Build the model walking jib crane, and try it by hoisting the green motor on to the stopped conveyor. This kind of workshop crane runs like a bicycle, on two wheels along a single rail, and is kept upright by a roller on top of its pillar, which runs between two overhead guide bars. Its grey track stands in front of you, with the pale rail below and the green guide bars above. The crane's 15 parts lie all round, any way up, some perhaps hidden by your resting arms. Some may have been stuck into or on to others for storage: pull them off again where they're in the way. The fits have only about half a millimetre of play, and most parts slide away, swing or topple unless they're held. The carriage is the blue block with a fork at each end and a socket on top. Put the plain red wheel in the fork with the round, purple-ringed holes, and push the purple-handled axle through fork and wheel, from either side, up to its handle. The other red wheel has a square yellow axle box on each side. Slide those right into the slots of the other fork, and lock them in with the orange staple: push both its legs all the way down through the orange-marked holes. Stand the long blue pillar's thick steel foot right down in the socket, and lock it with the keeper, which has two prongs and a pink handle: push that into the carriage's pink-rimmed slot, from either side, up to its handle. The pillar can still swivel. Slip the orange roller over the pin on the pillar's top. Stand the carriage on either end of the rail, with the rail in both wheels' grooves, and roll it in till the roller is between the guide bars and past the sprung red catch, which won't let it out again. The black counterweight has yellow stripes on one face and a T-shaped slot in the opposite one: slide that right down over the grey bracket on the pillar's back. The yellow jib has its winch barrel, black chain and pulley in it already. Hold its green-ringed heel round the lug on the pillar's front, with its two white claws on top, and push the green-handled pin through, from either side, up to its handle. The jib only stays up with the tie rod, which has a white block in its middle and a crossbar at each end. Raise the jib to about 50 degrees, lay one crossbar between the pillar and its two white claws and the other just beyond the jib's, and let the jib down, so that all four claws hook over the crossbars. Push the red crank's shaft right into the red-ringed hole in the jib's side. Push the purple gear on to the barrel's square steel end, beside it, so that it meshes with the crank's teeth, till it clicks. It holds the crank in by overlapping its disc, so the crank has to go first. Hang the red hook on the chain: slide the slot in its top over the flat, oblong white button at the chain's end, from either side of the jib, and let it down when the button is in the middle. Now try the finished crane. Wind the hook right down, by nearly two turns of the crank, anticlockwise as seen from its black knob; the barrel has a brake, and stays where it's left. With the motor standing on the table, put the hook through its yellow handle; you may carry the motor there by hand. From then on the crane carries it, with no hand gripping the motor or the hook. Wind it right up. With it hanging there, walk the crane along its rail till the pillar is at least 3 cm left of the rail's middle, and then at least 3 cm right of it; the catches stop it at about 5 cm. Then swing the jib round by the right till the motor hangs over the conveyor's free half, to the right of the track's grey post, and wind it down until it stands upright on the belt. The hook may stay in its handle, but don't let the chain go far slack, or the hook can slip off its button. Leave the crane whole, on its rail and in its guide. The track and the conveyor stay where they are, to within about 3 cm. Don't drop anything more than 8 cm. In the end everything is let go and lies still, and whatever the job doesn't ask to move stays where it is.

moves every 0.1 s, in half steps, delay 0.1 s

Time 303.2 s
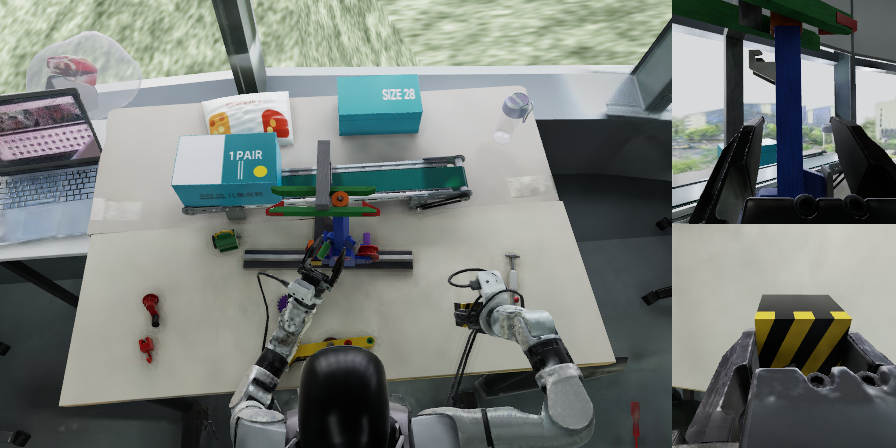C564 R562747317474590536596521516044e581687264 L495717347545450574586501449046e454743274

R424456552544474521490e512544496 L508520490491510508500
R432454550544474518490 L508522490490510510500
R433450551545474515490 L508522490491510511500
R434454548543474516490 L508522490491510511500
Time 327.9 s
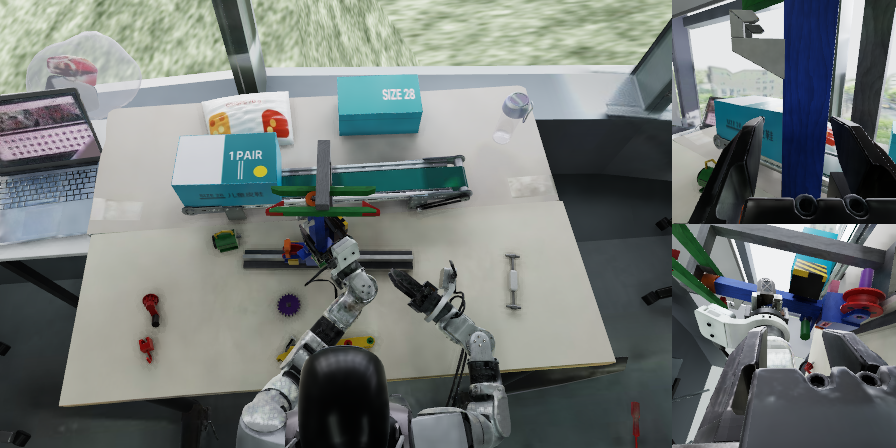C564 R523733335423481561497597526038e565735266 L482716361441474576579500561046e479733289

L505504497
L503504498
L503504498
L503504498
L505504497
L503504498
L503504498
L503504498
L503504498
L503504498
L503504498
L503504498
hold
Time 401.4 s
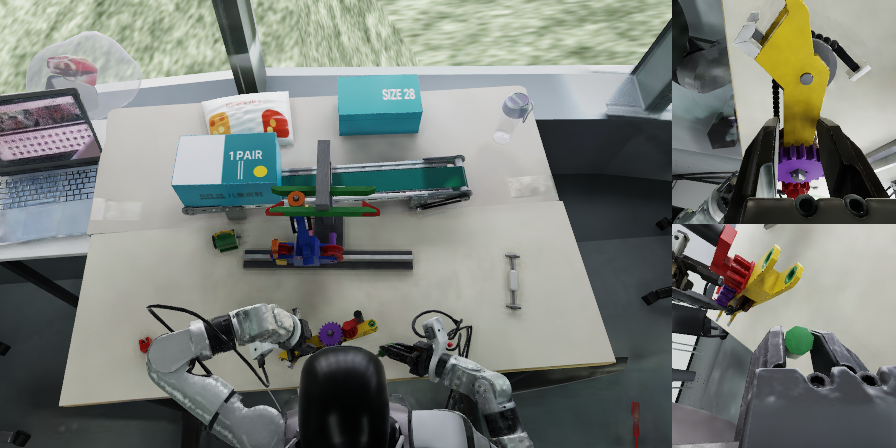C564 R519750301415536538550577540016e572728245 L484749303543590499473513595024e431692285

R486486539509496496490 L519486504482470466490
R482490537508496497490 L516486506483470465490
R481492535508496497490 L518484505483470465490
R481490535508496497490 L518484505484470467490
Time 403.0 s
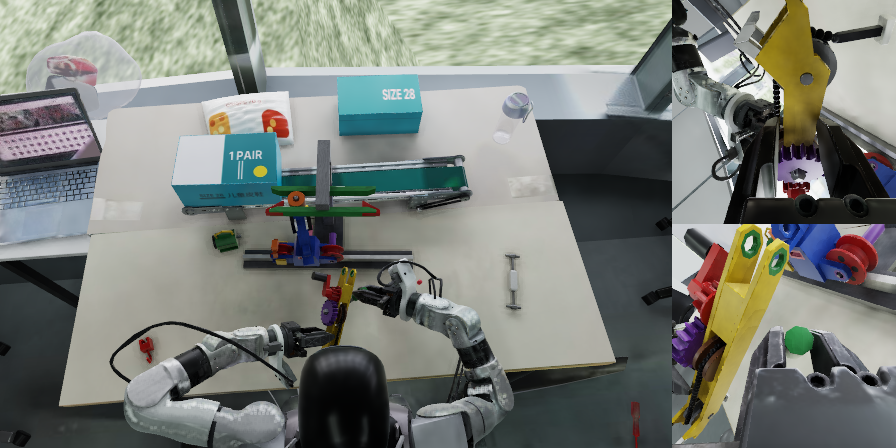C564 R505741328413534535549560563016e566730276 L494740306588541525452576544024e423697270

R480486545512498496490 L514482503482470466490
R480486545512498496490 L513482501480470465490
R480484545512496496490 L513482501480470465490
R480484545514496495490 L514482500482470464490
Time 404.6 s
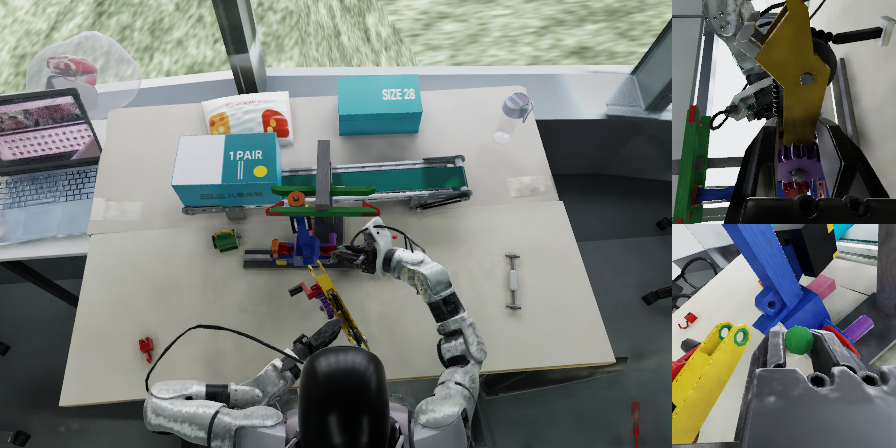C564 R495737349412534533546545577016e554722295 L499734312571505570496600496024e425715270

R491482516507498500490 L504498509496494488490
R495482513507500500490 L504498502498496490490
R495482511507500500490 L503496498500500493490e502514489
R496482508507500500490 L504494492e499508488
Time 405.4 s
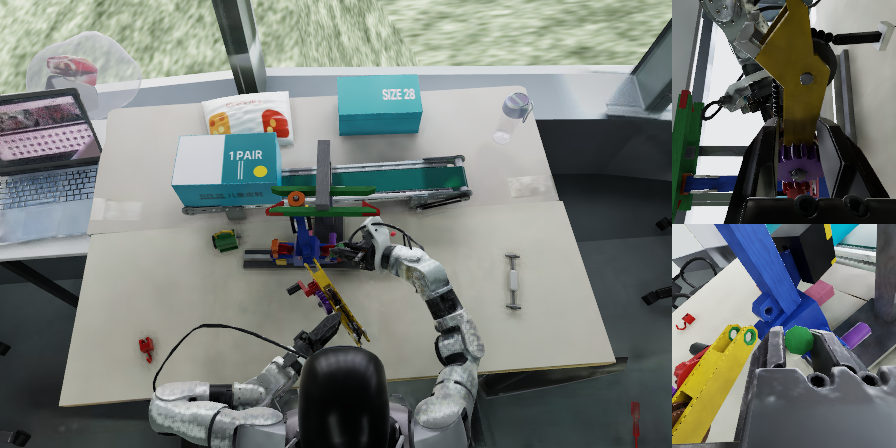C564 R494736350412534533546544577016e553722296 L499735315567504574501600493024e426718270

R497484507 L508490490
R497486507 L508490490501504494490
R497486507 L508490490501504494490
R497486507 L508490490501504494490
R497486507 L508490490501504494490
R497486507 L508490490502504496490
R496486505 L508490490502504496490
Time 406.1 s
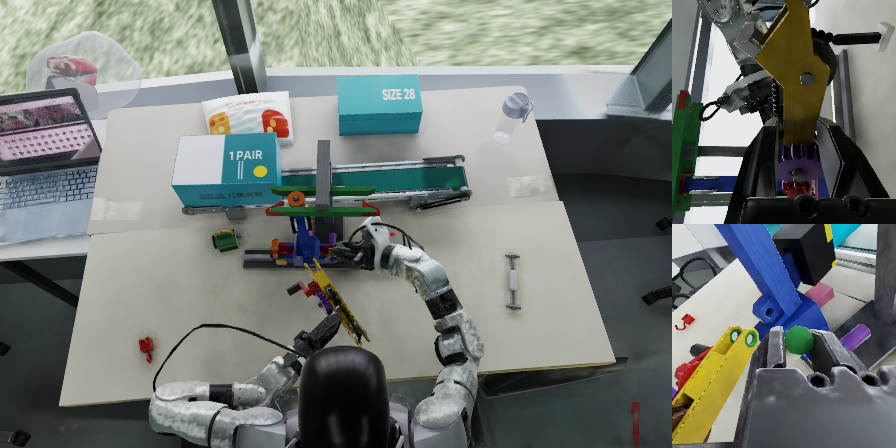C564 R494736350412534534546543578016e553722296 L499735315567505574501600493024e426718270

R496486505 L508490490502504496490
R496486505 L508490490502504496490
R496486505 L508490490503504493490
R496486505 L506492491
R498490504 L504494492
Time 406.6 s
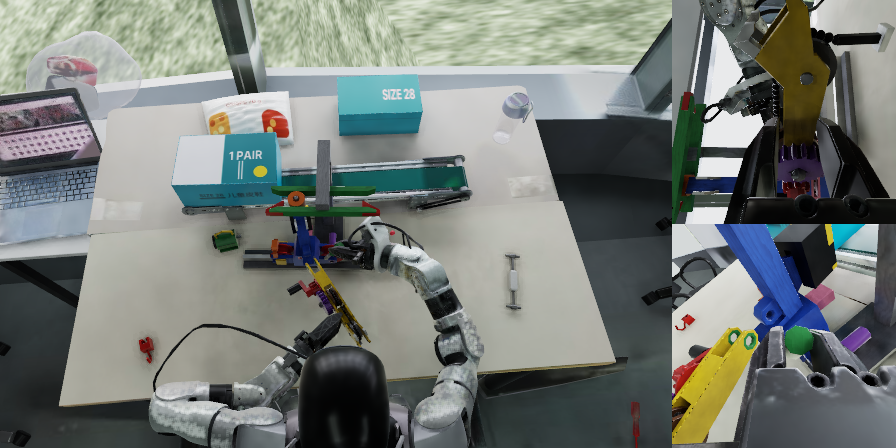C564 R494735351412533534546542578016e553721296 L499734314568503573502600494024e426718270

R499494503 L504498495
R501496502 L502500496
R501496502 L502500496
L502500496
L502498496
L502500496
L502500496
L502498496
L502498496
L502500496
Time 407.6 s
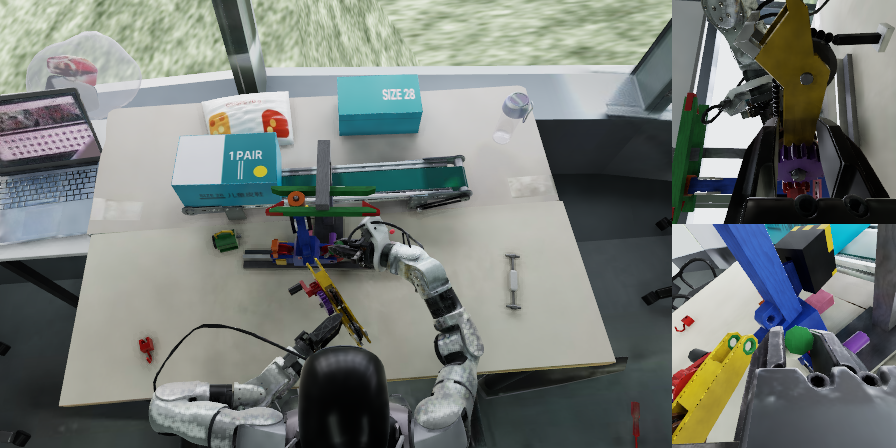C564 R494734351412533534546542578016e553721296 L499734314568502573502600495024e426718270

L501500502
L497502507497500499490
L496502512
L494502516
L495500511
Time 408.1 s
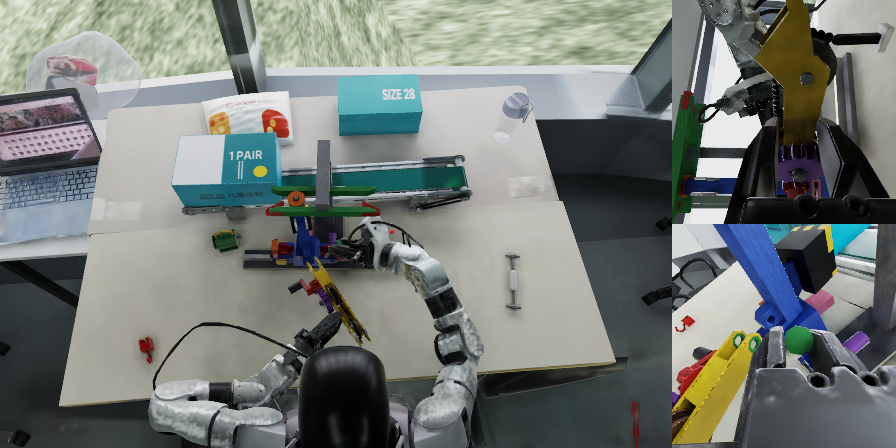C564 R494734351412533534546542578016e553721296 L499734315569503573502600494024e426718270

L496500508499500498490
L497500509
L498500511
L495500511
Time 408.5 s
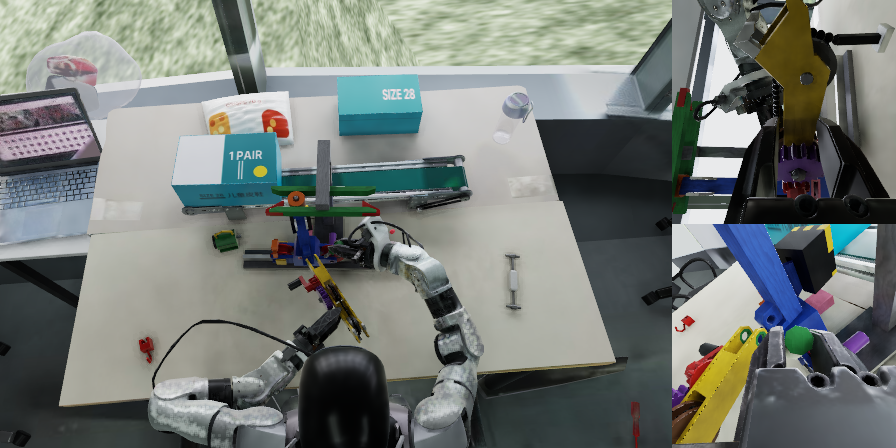C564 R494734351412533534546541578016e553721296 L499734317569503573503600493024e425717271

L497500507
L498498504e500504493
hold
hold
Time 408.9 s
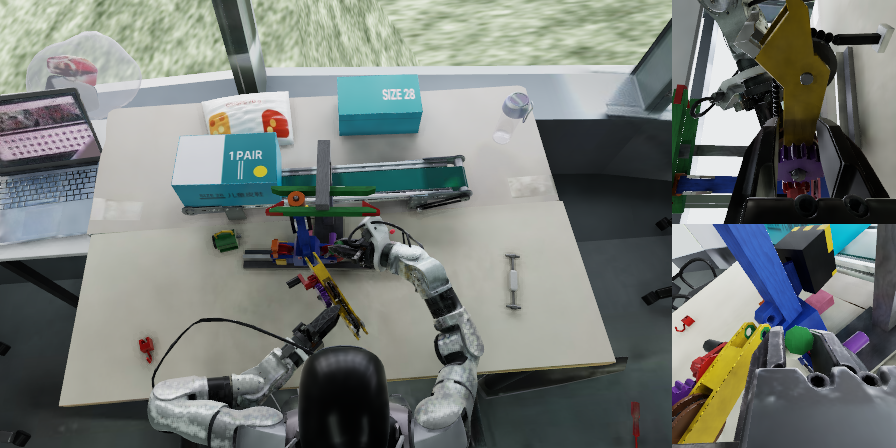C564 R494734351412533534546541578016e553721296 L498735318568504573502600492024e425717271

L502496499
hold
hold
hold
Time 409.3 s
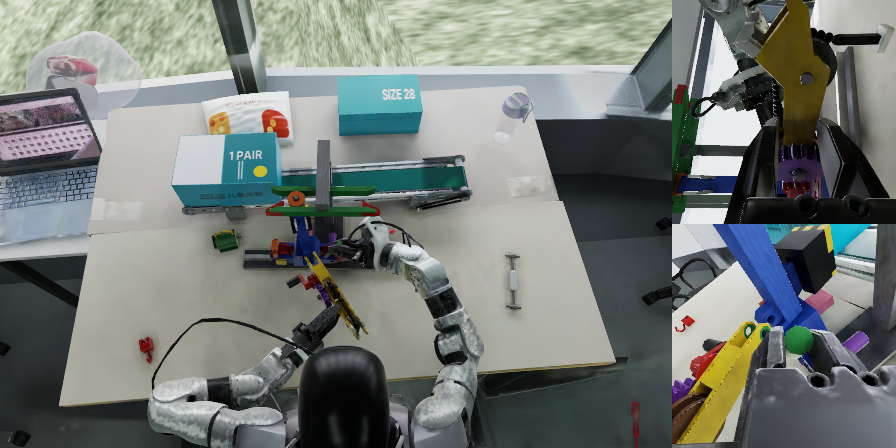C564 R494734351412533534546541578016e553721296 L498734318568503573503600493024e425717270

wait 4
L498500501
L496500501
L496500501
L493502500
L493504500
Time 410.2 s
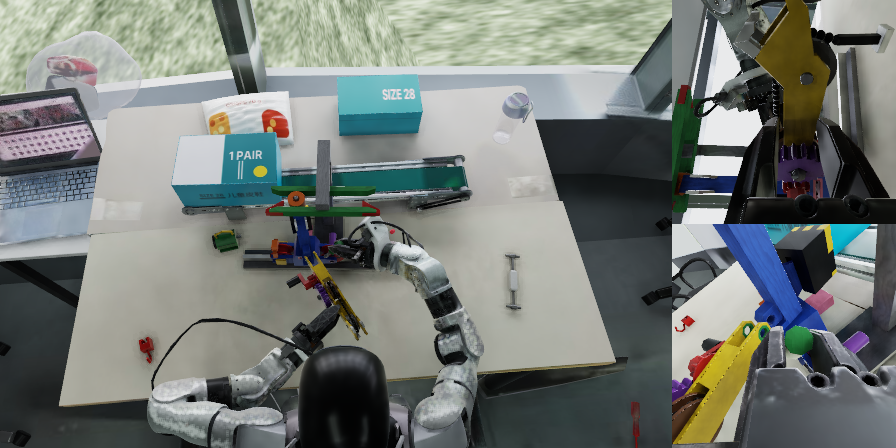C564 R494734351412533534546541578016e553721296 L498734318569502572503600494024e425717270

L491504501
L494504502
L494502502
L489502498497504499490
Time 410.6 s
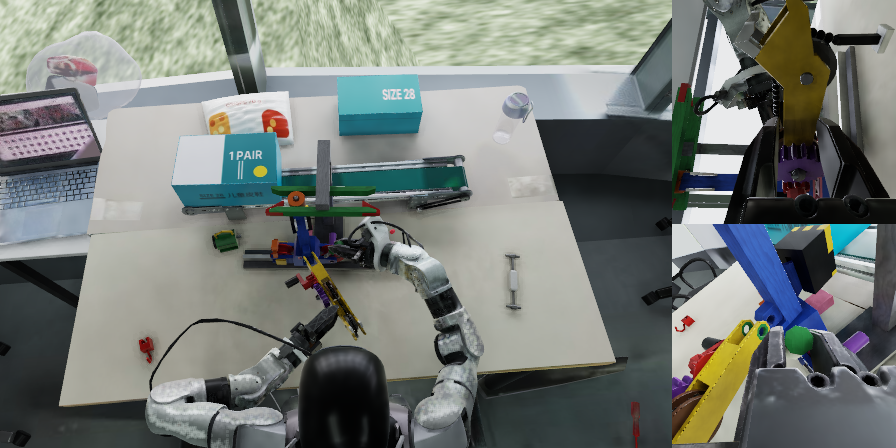C564 R494734351412533534546541578016e553721296 L497734318569502572503600494024e425716269

L482502495497512499490
L479504495497516499490
L479502495497518499490
L479500495497518499490
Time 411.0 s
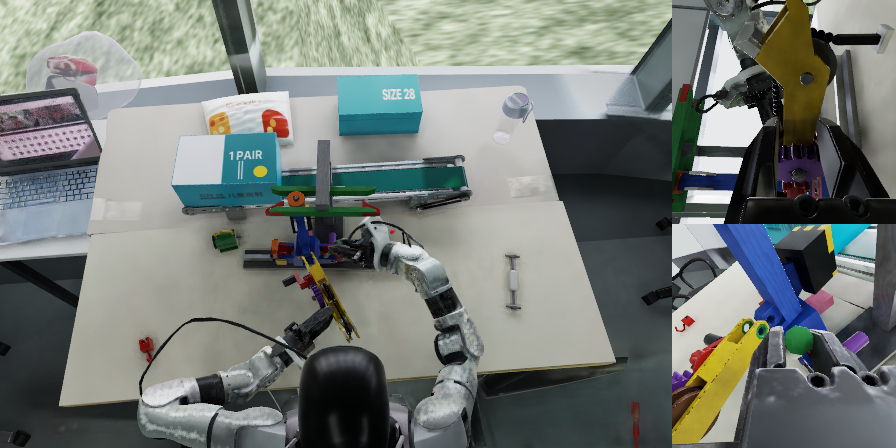C564 R494734351412533534546541578016e553721296 L494734317574503567503600493024e423711268

L477500494497516499490
L477500494497516499490
L476502497497516499490
L474500501499516498490
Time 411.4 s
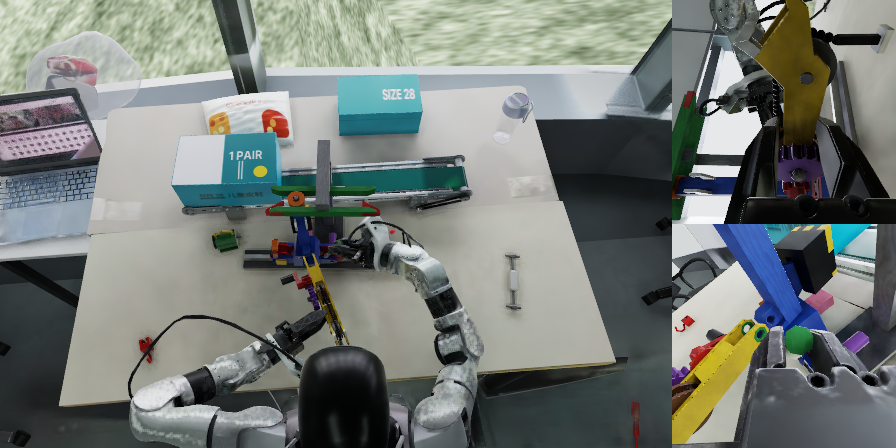C564 R494734351412533534546541578016e553721296 L491734315582503557501600493024e422706267

L472500502499516498490
L472500502498514501490
L475500503498512501490
L477498506500508500490
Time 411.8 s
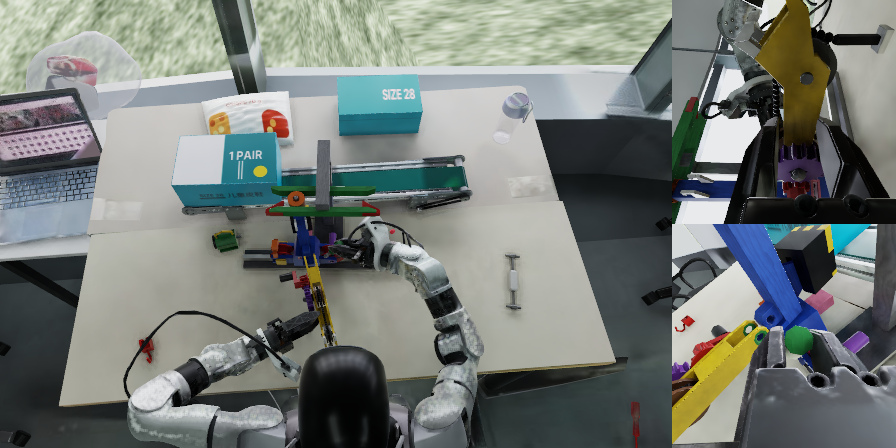C564 R494734351412533534546541578016e553721296 L488735314587503548501600492024e422704267

L479498508500506500490
L482496510500506500490
L485496510
L486496512500502500490
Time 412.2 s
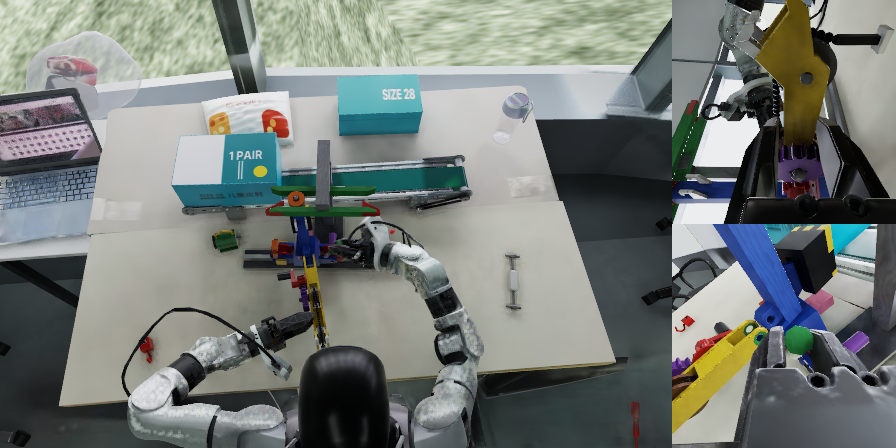C564 R494734351412533534546541578016e553721296 L486735314590504543500600492024e422704268

L487496514500502500490
L489494515
L489494515
L490494514
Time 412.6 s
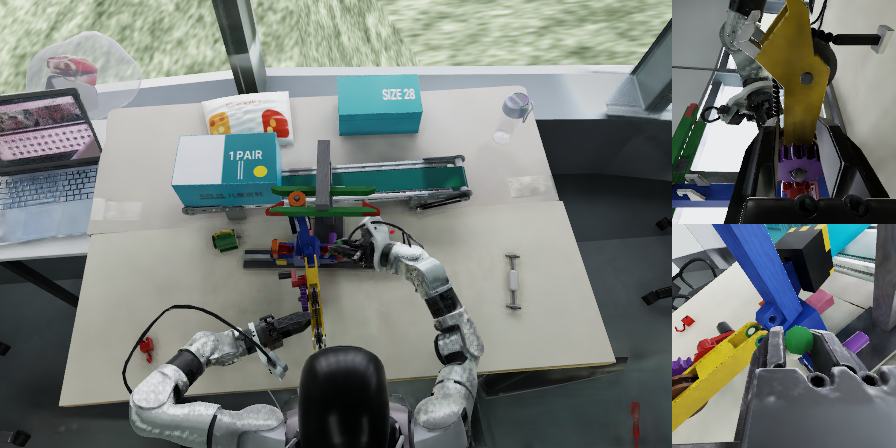C564 R494734351412533534546541578016e553721296 L485735314592504538500600491024e422704269

L492494513
L493494515
L493496515
L493494515
L493494515
L490494514
L490494514
L490494514
L491494516
L491496516
L493496515502494499490
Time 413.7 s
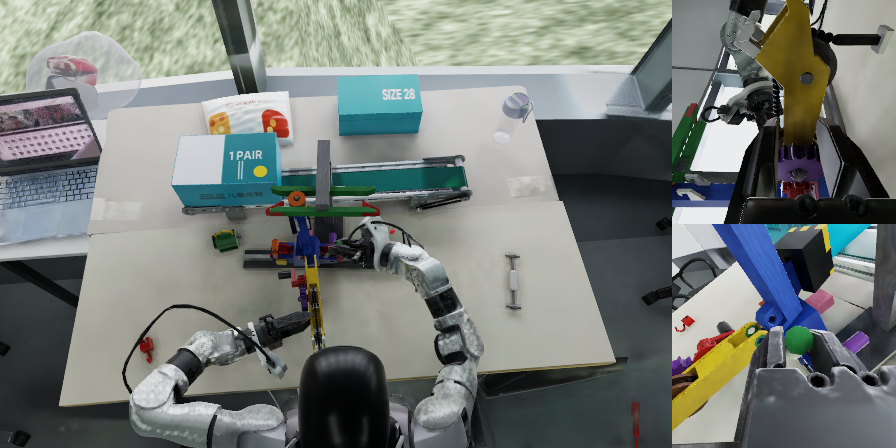C564 R494734351412533534546541578016e553721296 L485735314592504538500600491024e422704269

L494494512
L494494512
L494494512
L494494512
L494494512
L494496512
L492496513
L492496513
L494494512
L494494512
L494494512
L494496512
L498494508502494499490
L501494504502492499490
L504494502502492499490
L505494497501492497490
